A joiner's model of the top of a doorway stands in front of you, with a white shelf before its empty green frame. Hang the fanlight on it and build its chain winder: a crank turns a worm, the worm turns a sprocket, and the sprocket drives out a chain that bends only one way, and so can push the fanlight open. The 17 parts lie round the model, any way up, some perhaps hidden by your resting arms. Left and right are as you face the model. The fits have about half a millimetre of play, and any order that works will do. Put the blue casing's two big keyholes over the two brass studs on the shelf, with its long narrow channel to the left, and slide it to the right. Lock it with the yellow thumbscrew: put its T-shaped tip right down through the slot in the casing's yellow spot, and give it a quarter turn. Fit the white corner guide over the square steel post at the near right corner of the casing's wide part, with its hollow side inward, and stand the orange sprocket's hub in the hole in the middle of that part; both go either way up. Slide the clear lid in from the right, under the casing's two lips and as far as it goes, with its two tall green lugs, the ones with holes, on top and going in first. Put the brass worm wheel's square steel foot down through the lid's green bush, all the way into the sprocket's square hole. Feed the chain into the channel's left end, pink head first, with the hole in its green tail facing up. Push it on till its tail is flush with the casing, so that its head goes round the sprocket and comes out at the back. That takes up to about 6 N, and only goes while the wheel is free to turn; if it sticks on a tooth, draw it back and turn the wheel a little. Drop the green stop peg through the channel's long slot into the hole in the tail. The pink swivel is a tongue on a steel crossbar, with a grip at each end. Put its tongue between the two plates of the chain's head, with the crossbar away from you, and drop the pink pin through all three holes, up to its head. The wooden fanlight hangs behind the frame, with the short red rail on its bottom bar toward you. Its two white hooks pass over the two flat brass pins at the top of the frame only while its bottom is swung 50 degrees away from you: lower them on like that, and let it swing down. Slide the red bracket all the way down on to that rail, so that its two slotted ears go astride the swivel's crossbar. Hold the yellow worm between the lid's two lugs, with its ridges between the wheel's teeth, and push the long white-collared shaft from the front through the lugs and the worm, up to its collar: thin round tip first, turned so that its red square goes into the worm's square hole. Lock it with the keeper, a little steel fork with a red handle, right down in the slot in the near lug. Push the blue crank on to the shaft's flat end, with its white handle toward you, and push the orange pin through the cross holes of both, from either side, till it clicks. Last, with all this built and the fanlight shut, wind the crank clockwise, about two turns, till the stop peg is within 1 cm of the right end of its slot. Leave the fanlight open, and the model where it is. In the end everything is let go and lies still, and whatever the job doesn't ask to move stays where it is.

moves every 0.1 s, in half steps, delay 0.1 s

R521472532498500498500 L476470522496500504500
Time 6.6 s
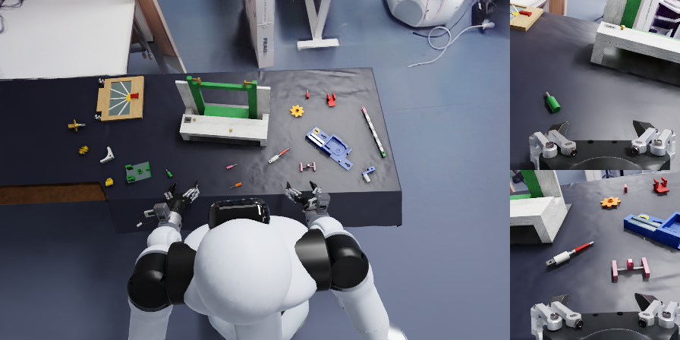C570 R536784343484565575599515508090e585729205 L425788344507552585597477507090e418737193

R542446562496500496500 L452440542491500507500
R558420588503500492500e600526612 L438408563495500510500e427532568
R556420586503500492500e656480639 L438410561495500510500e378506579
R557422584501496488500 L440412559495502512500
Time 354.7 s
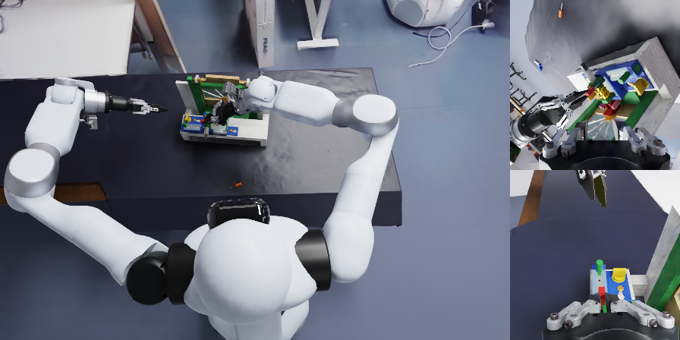C570 R445754391427568506508500600009e574671346 L416733394585550517450564559034e369662301

R510496501499498494492
R508494501
R508494501
R508492501
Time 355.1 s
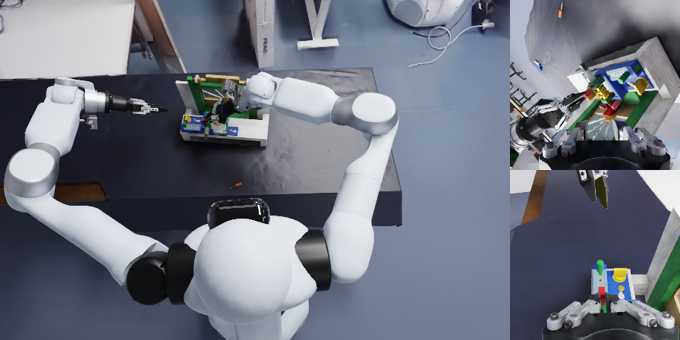C570 R446752391429570504507501600009e574670346 L416733394585550517450564559034e369662301

R512496501
R514500499
R514504497
R510504497e502488498
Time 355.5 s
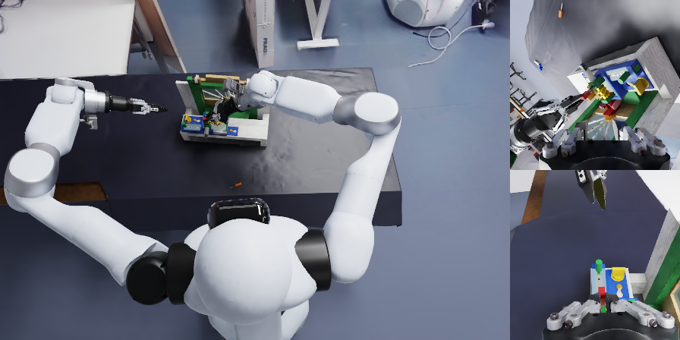C570 R447751391429570504507501600009e575669346 L416733394585550517450564559034e369662301

R508506499e500488498
R510506499
R506506497
R506506497
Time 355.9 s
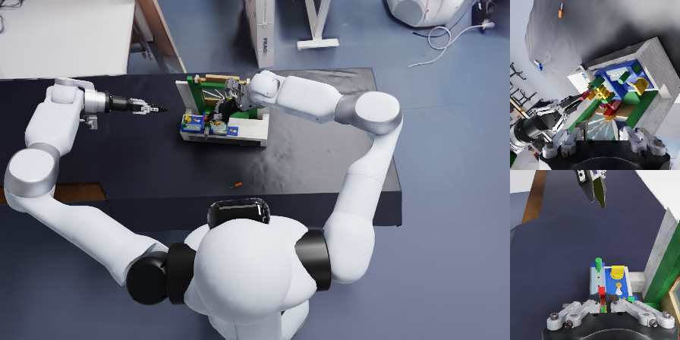C570 R448751391429570505507501600009e575667345 L416733394585550517450564559034e369662301

R504506496
R504506496
R504506496
R504506498
R502506498
R502506498
R502502498
R500498498
R500494498500500500492
R498490500502500502492
R496492500
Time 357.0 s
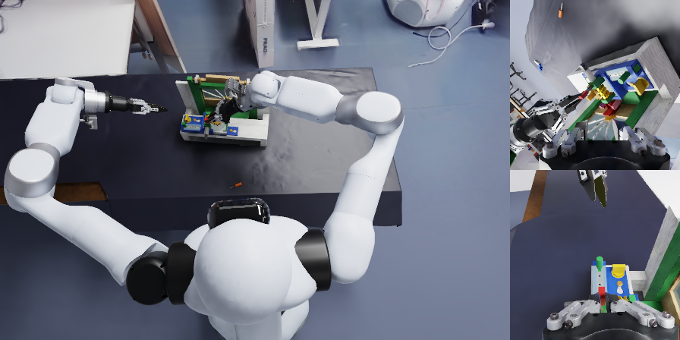C570 R449751391429570504507501600009e575667345 L416733394585550517450564559034e369662301

R492494501
R490494501
R488494501
R490494501
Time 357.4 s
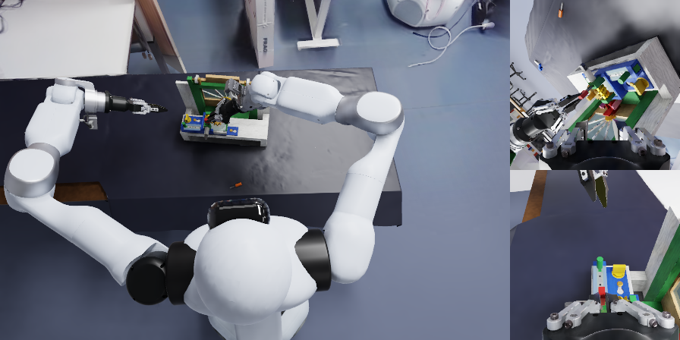C570 R449751390429570505507500600009e576667345 L416733394585550517450564559034e369662301

R494494501
R494494503
R494494503
R496494502
R498496502
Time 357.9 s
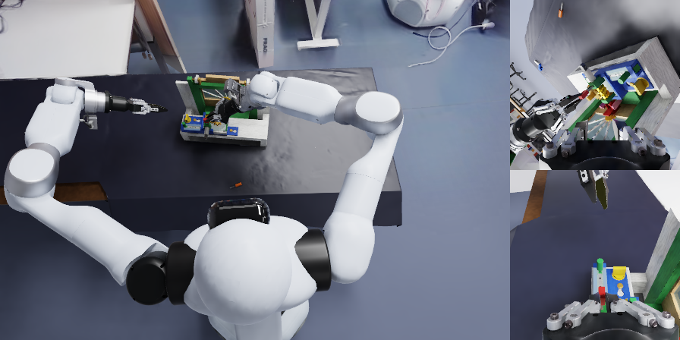C570 R448751391429570505507500600009e575667345 L416733394585550517450564559034e369662301

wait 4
R502502500
R502504500
R502506500
R502508500
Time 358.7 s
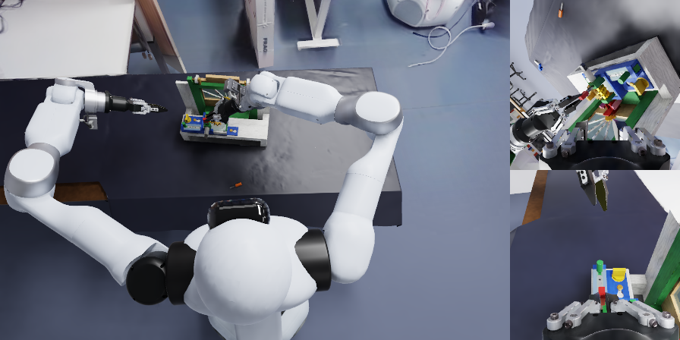C570 R448751391428570505507500600009e575667345 L416733394585550517450564559034e369662301

R502508500
R502508500
R502508500
R502508500
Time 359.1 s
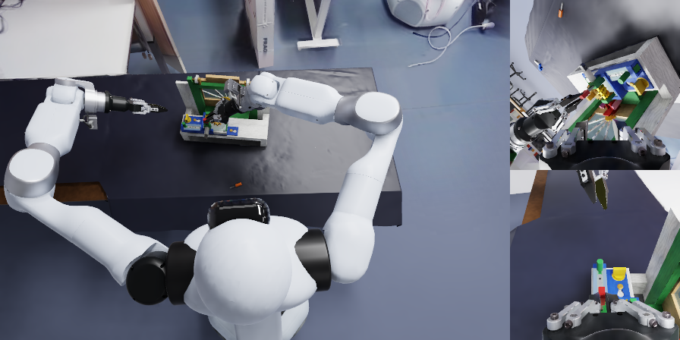C570 R448751391428570505507500600009e575668345 L416733394585550517450564559034e369662301

R502506500
R502504500
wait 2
R502506500
R502508500
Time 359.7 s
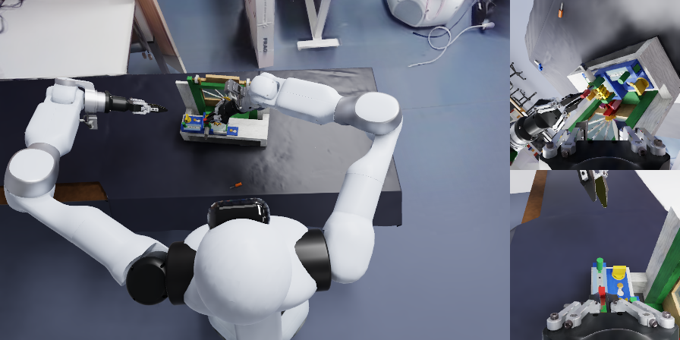C570 R448752391428570505507500600009e575668345 L416733394585550517450564559034e369662301

R502510500
R502510500
R502510500
R502510500
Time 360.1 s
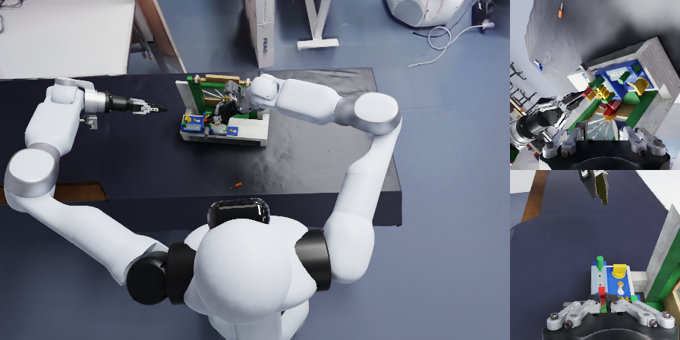C570 R448753391428570505507500600009e575669345 L416733394585550517450564559034e369662301

R502512500
R502512500
R502512500
R502510500
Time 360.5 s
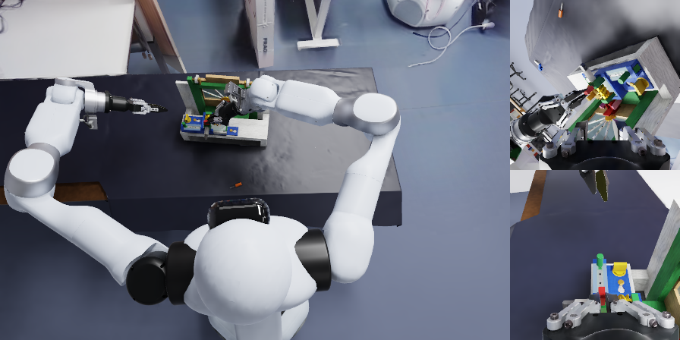C570 R448755391428570505507500600009e575670346 L416733394585550517450564559034e369662301

R502508500
R502504500
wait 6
R502502500498500500514
R502502500498500500510
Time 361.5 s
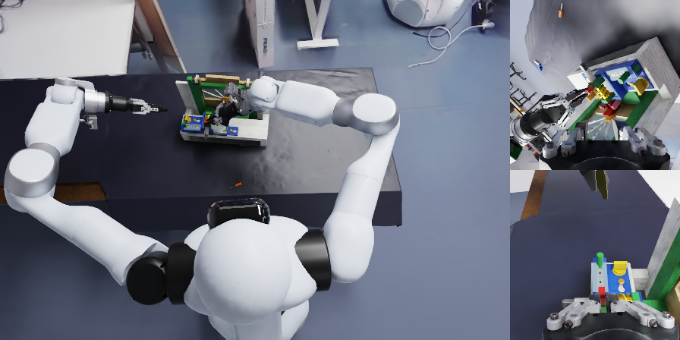C570 R448756391428570505507500600010e574670346 L416733394585550517450564559034e369662301

R500502500500500500508
R494492499
R494492499
R496494500
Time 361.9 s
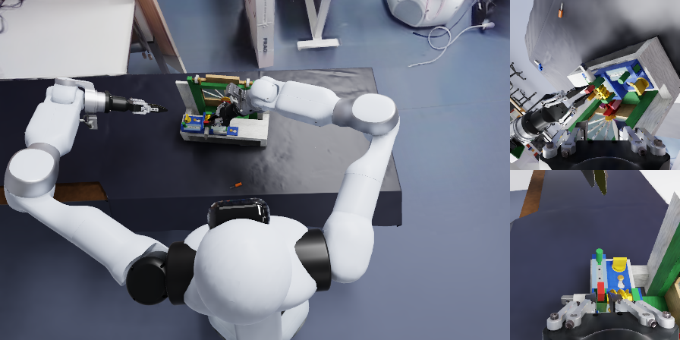C570 R448757391429570505507501600018e575670345 L416733394585550517450564559034e369662301

R520476496
R545456496
R567472494503500492500
R572498487505496484500
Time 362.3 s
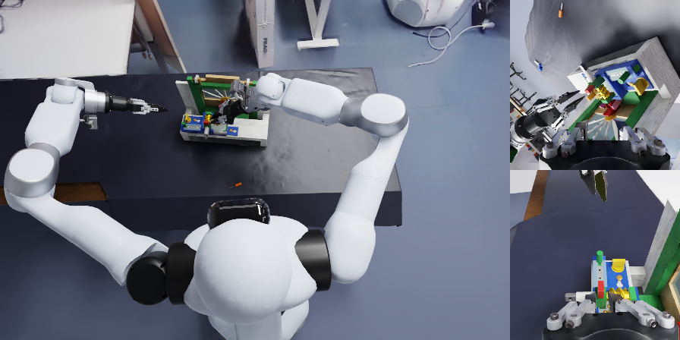C570 R454752390429570505507500600018e579667343 L416733394585550517450564559034e369662301

R570510478506494482500
R570512482508496483500
R570516480506496482500
R572516479506496482500
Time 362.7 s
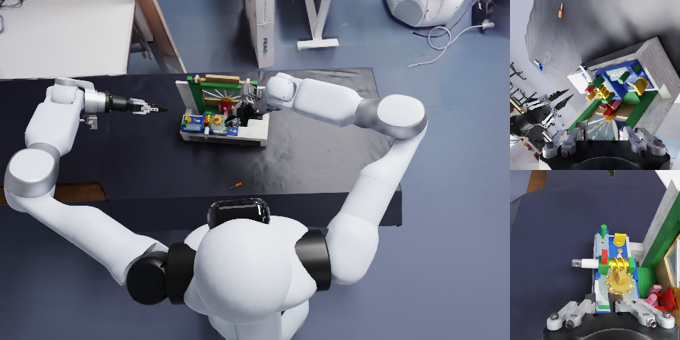C570 R468753387438578506503495600018e586661339 L416733394585550517450564559034e369662301

R572514481505496484500
R572516479503496486500
R572518479503496484500
R572516481503496484500
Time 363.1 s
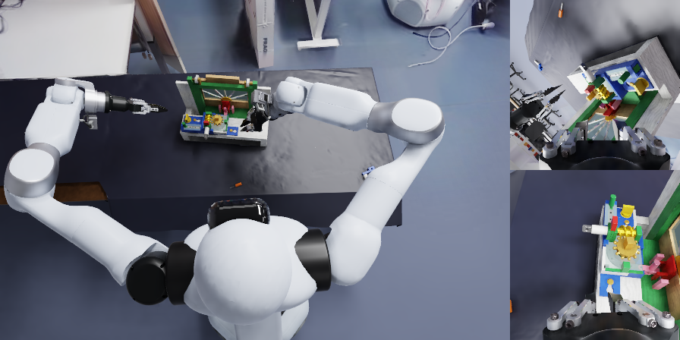C570 R483756383447584507499491600018e593657334 L416733394585550517450564559034e369662301

R570514480503496486500
R572516481503496486500
R572516479503496486500
R572514481503496486500
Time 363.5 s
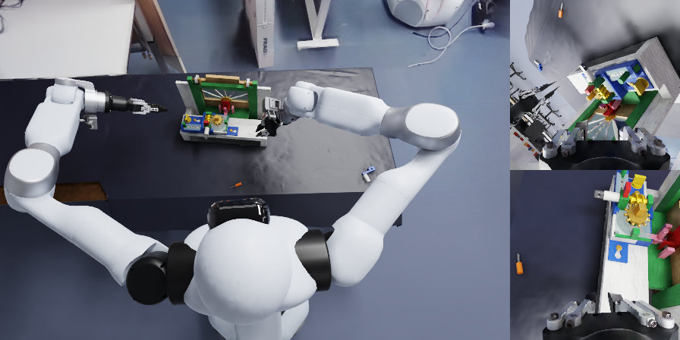C570 R499760379457590509494488599018e599654327 L416733394585550517450564559034e369662301

R572516481501496486500
R570516480501496486505
R572516481503498486505
R570516478503498486500
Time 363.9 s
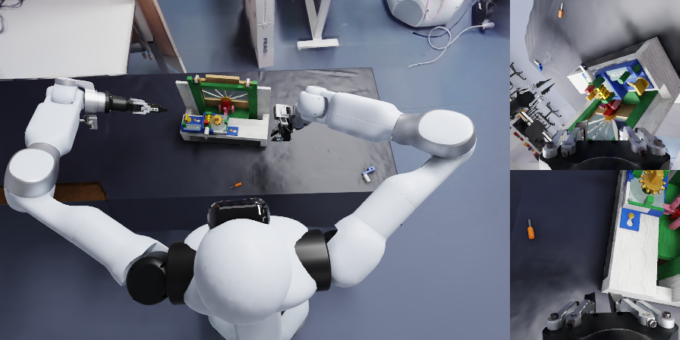C570 R512762376464593509490486599021e604652322 L416733394585550517450564559034e369662301

R570516476501496488500
R570514478501496488500
R570514480501496486500e517484471
R570514480501496486500e515484471
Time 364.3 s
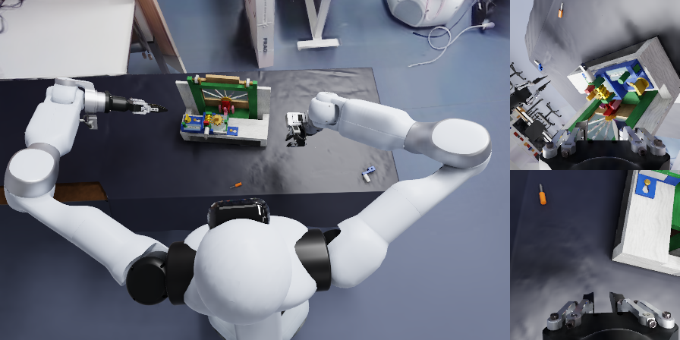C570 R528766372474596510486486598022e609650315 L416733394585550517450564559034e369662301

R572516481501496488500
R572516479501496488500
R570516478501496488500
R568514478501496488500
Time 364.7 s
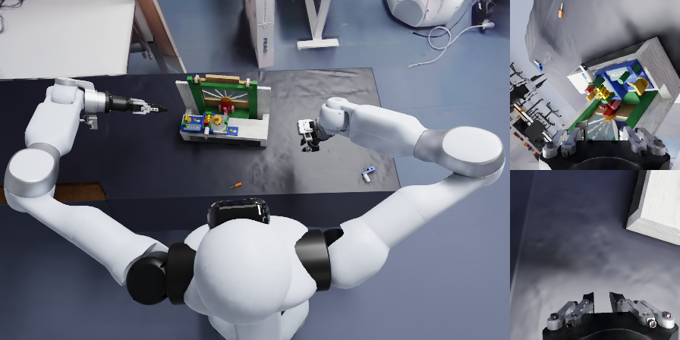C570 R543769369483598511481486597022e613648309 L416733394585550517450564559034e369662301

R568516478501496486500
R568514480501496486500
R568514478499496488500
R570516478499496488500
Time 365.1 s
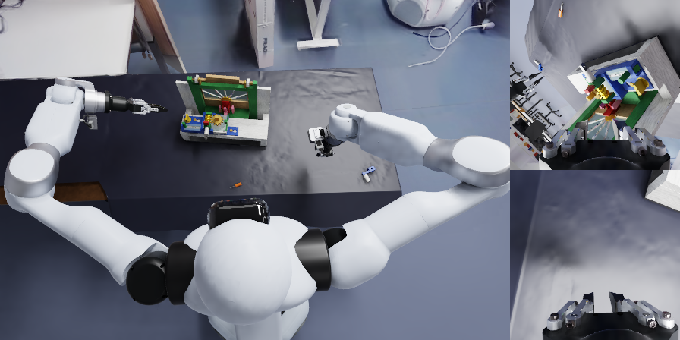C570 R556771365492599512477487596022e616648304 L416733394585550517450564559034e369662301

R570516478501496486500
R568516478499496486500
R566516478499496488500
R570514480499496486500
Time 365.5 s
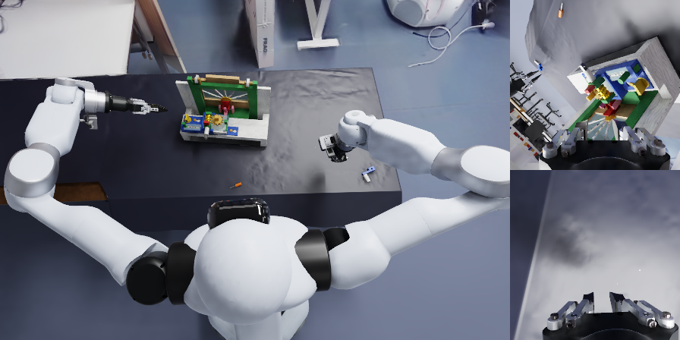C570 R572774362502599512471489595022e619648298 L416733394585550517450564559034e369662301

R570516476499496486500
R568514478499496486500
R568516476499496486500
R568516480499494484500
